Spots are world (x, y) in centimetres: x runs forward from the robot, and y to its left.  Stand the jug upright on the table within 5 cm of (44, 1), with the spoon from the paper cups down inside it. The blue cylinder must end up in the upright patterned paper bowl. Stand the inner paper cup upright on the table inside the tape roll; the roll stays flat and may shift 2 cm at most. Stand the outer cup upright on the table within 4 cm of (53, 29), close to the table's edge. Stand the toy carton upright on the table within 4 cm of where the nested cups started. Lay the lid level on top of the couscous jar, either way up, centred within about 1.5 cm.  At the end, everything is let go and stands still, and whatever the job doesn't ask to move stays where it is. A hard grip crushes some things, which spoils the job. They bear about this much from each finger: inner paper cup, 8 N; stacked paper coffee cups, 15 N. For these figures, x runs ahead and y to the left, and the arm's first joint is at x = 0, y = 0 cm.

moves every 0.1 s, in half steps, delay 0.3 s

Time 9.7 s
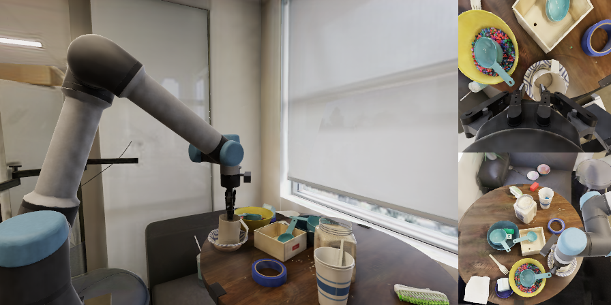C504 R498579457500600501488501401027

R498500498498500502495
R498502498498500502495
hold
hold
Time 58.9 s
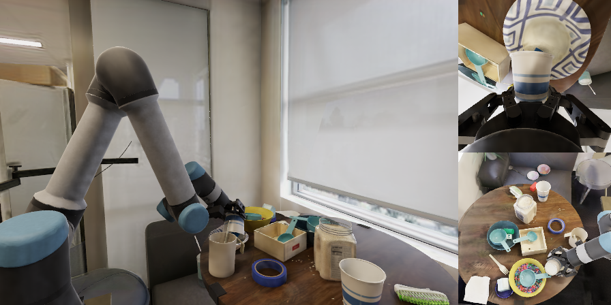C504 R504584462551573546416532543069

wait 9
R500502498
hold
hold
R500504498
R500504498
R500504496
R498502496
R498504496
hold
R500504498
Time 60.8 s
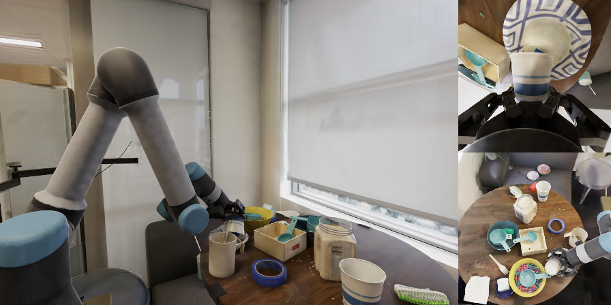C504 R504584462551573546416532543068

hold
R500504496
R500504496
R500504496
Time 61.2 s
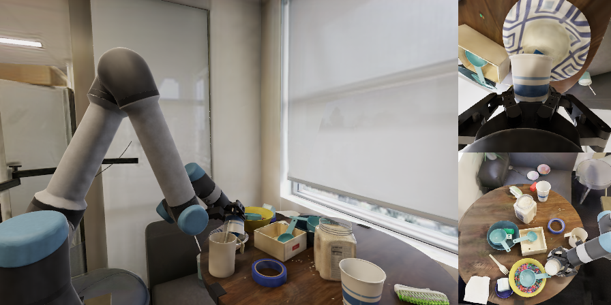C504 R504585462551573546416532543068

R500504498
R500504496
R500504496
R500504496
hold
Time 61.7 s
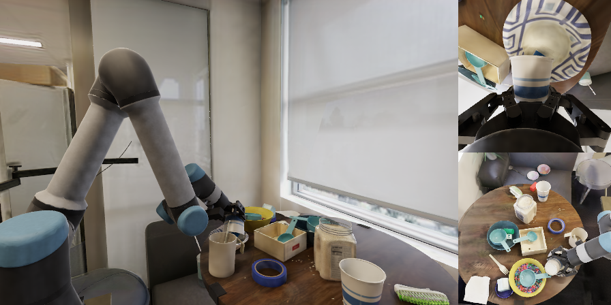C504 R504585461551573546416532543068

R498504498
R498502498
R500504496
R500504496
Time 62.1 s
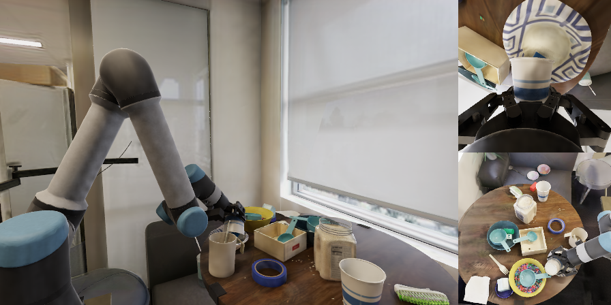C504 R504586461551573546416532543068

R500504498
R498502498
R500502498
R500502498
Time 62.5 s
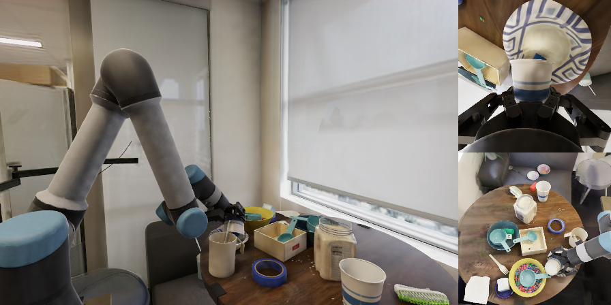C504 R504586460551573546416532543068

R500502498
R500502498
R500504498
R500504498
R500504496
R500502496
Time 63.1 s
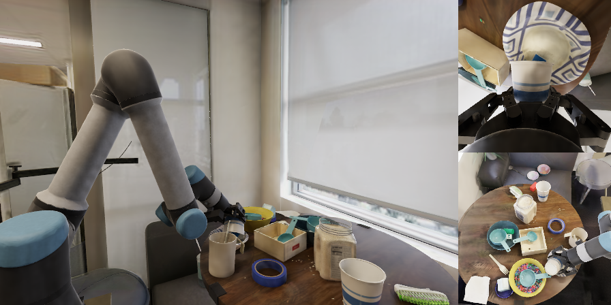C504 R504587460551573546416532543068

R500504498
R500504498
R498504498
R498502498
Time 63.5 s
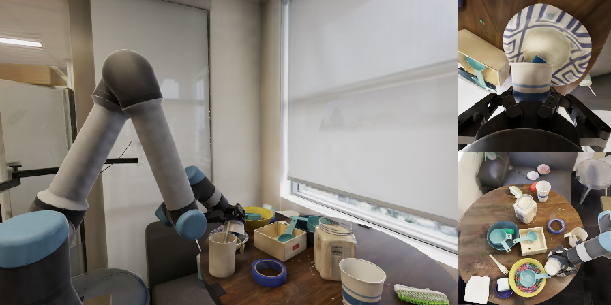C504 R504587460551573546416532543068

R498504498
R500504498
R500504498
R500504498
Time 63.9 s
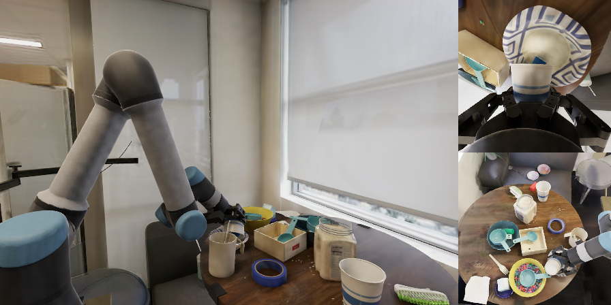C504 R504587459551573546416532543068

R500504496
R500504496
R498502498
R498504498
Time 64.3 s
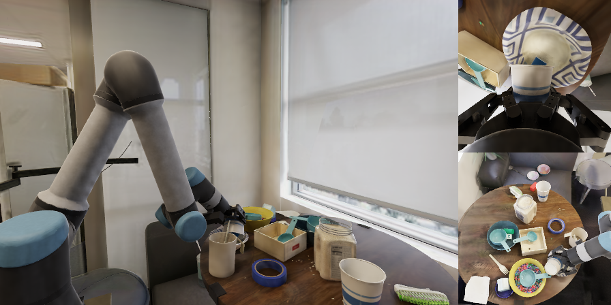C504 R504588459551573546416532543068

R498504498
R498504498
R500500500
hold
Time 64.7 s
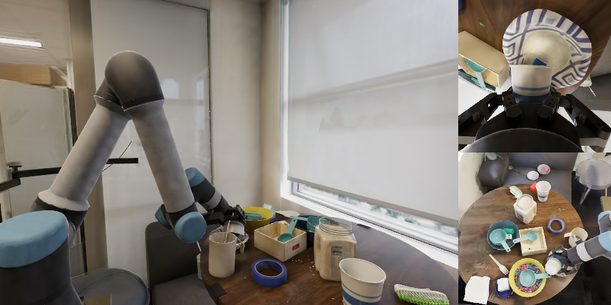C504 R504588459552572546416533543068

R500498500
hold
hold
hold
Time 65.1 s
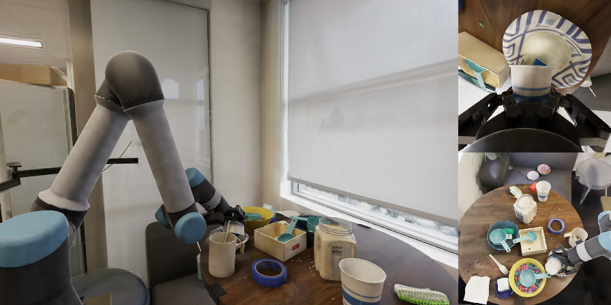C504 R504588459551573546416532543068

R502498498
hold
R502500498
hold
R500500498
R500502498
hold
R500502498
hold
R500504498
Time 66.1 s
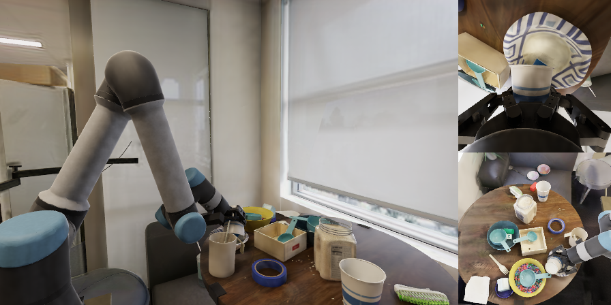C504 R504588458551573546416532543068

R500500500
hold
R500498500
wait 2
R500494502
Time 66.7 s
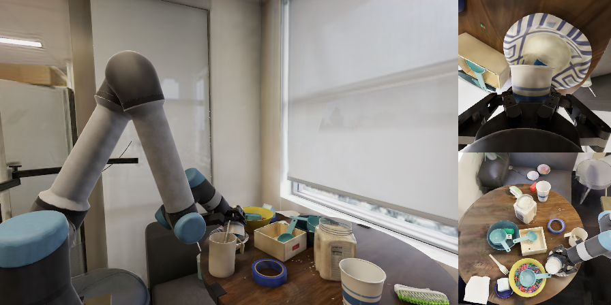C504 R504589458551573546416532543068

R501490506
R501478512
R502470518
R502460522
R504458524
R502458526
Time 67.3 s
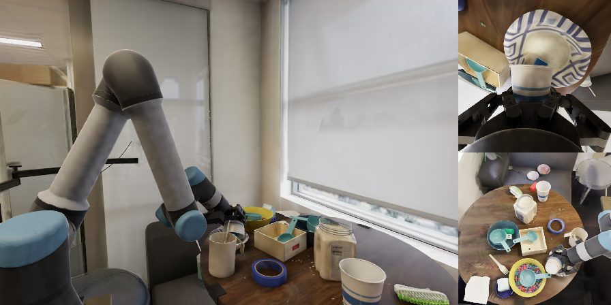C504 R504587459551573545416532543068

R502460524
R502468518
R503476514
R501486508
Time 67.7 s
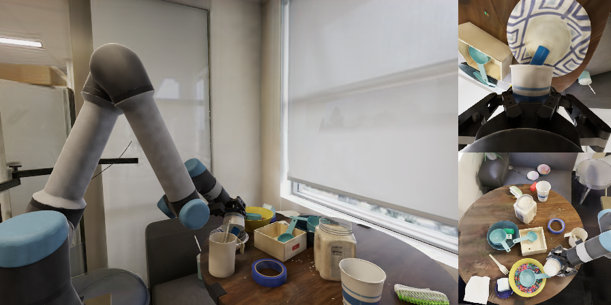C504 R504580463551573545416532543068

R499490506
R500492504
R500494504
R500494504
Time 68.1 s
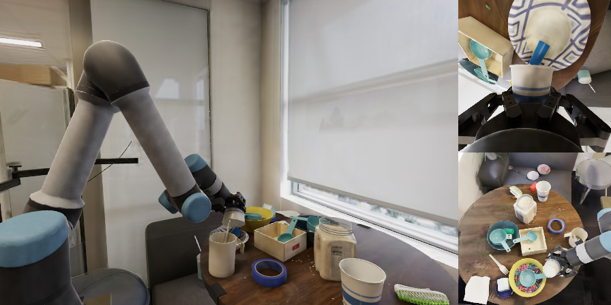C504 R504578464551573545416532543068

R500496502
hold
hold
hold
R501490506
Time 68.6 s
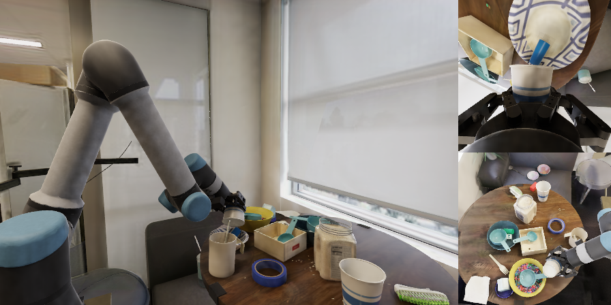C504 R504577465551573546416532543068

R501482510
R502472516495494491500
R502468516490488483500
R502460518477476464500
R502456518470470453500
R502452516463462442500
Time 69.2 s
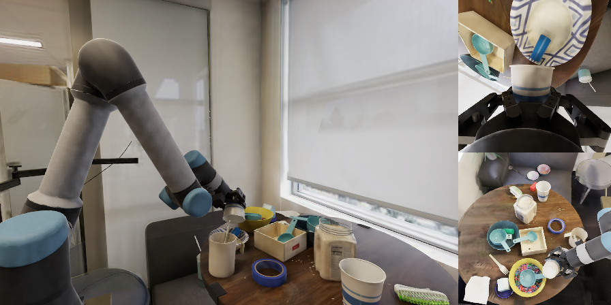C504 R505574466552572545416535541068

R505454513463460440500
R507460491462458438500
R509468473460458438500
R510474457458458438500
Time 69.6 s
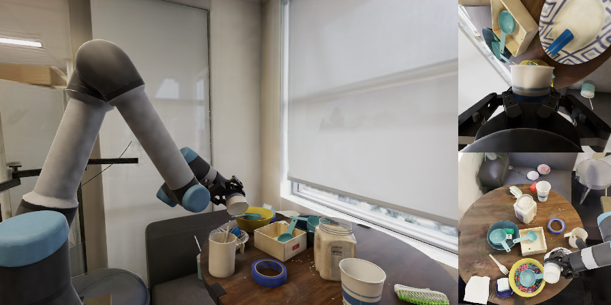C504 R505565470564563544425564517068

R513474453456456436500
R511474451458458436500
R511474451458458436500
R513480451461462442500
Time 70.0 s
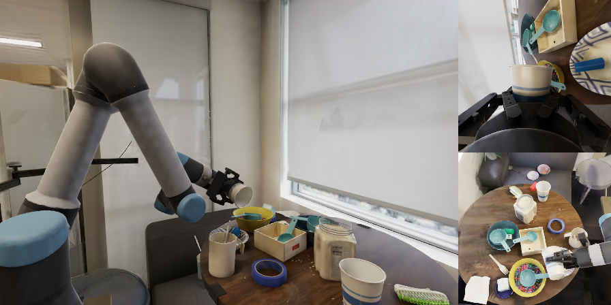C504 R507558465574546549457588482068

R515486447465464448500
R525494432468472457500
R532500417468478459500
R542504401468482461500
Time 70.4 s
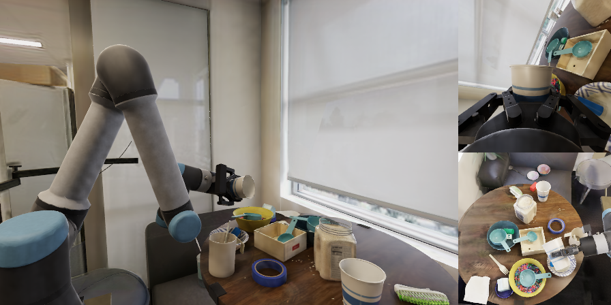C504 R509552456574529560506587451068

R544506398470482461500
R546506394469482463500
R546508396469482463500
R544508396469482463500
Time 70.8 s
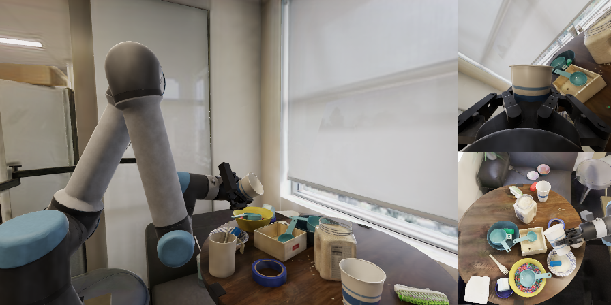C504 R515551443573523565531574440068

R544510398470480461500
R539520407470480461500
R536530419470482461500
R528548440471482463500
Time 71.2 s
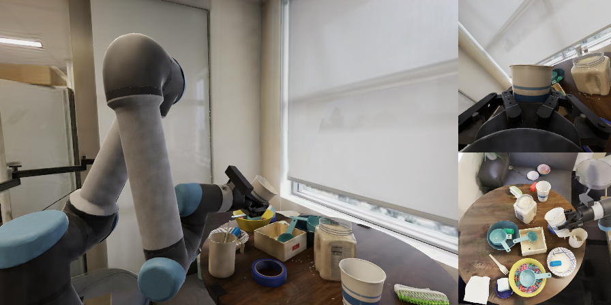C504 R523551424570518569554551433068

R523560452473484465500
R513578471473482465500
R506588482473484465500
R501588494482490476500
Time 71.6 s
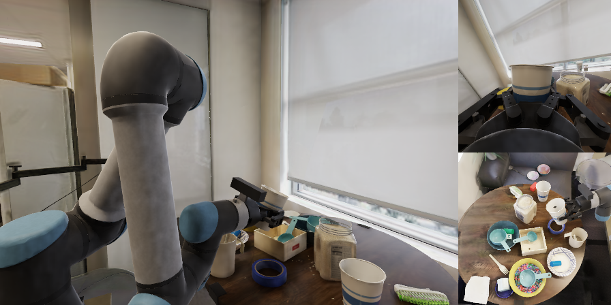C504 R529556411565515575571523433068

R500582496491496489500
R500560496
R500544498
R500522498
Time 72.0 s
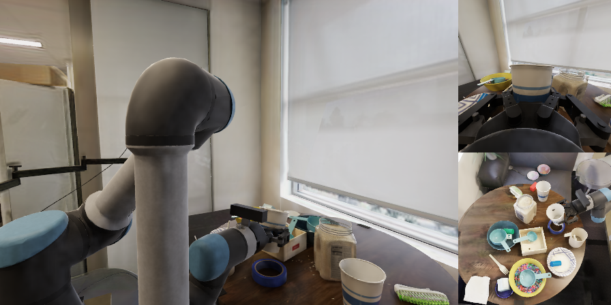C504 R530570408561514578579500438068

R500512498
R500504498
R498504498
R498504498
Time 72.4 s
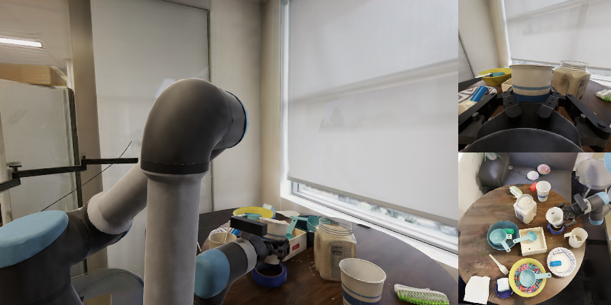C504 R530577408561514578579499438068

R498504498
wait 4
R500514500
R502528500
R502542500
R502546500
R502540502
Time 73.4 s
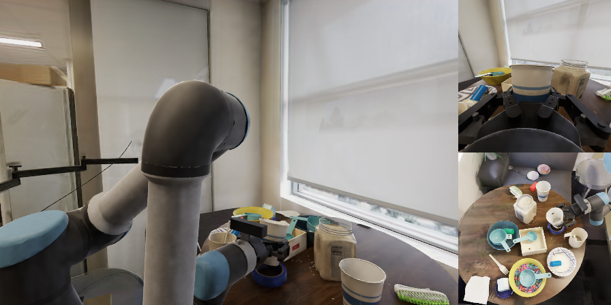C504 R530579408561514578579500438068

R502532500
R502516500
R500506500
hold
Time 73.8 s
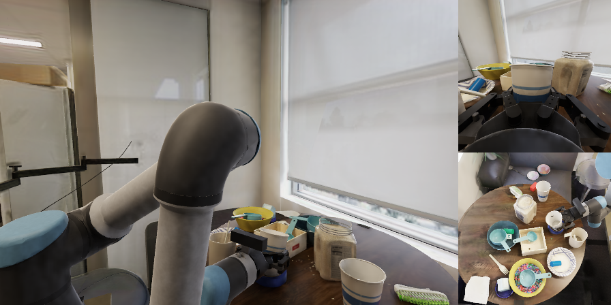C504 R530587408561514578579500438068

hold
hold
R502498500500500500517
R502498500500500500517
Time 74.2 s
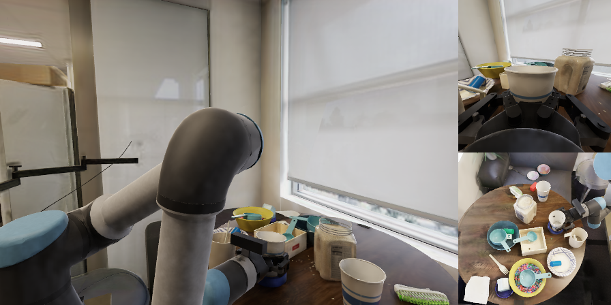C504 R530588408561514578579500438068

R502498500500500500516
hold
hold
hold
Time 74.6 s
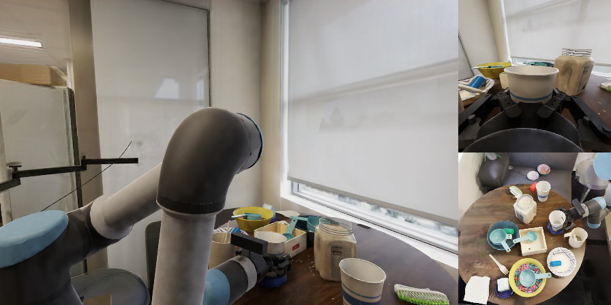C504 R530587408561514578579500438083

R491498491
R484496480
R470492461
R463490450
R454486437500506500500
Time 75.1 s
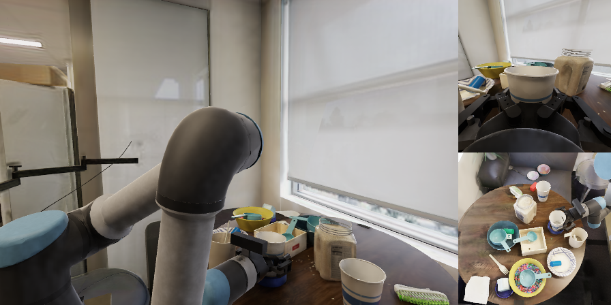C504 R529587407561514578579500438085

R454484433500510502500
R477486429500516502500
R499488430498518502500
R543496424498522502500
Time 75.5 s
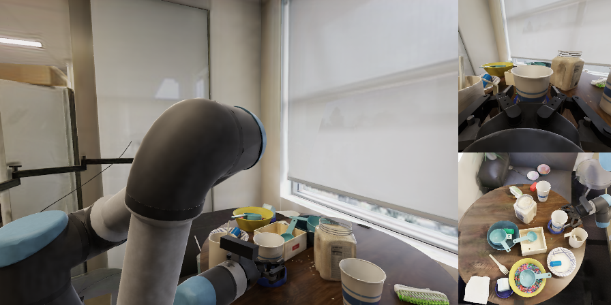C504 R522585397563514576577500436085

R570500416498524504500
R601506405498528504500
R608506398498530504500
R610506396498530504500
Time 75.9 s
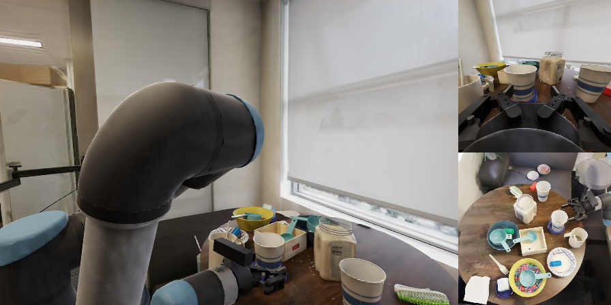C504 R525584386570516569570500429085

R608504400498528504500
R593504427498526502500
R583506450498522502500
R558508483498516502500
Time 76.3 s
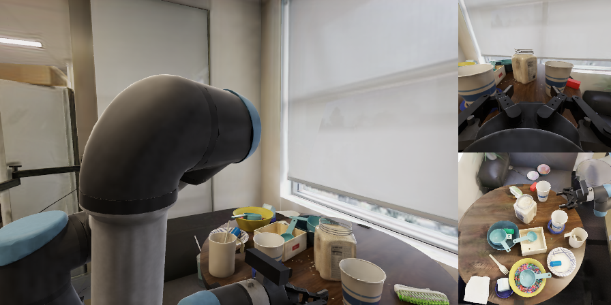C504 R544585368581519555556501417085

R544510498498510502500
R519508508
R508506505
R498504502
